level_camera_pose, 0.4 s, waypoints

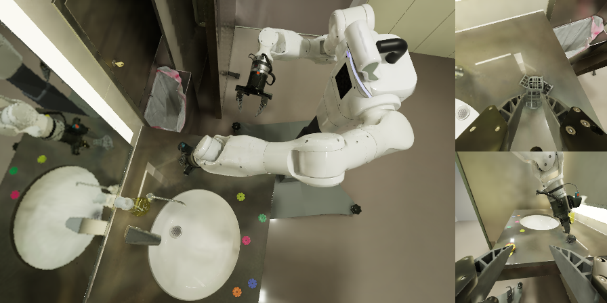R 82 929 464, -26 26 -93, -96 0 27, 58. L -149 1021 300, -36 91 22, 49 -2 87, 29. Camera 1071, 0 95 31, 100 0 0
R521732366474526407404500527058 L463755325464591522549498587029

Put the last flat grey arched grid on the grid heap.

R521732366473526407404500528058 L459757328464590522550498587024
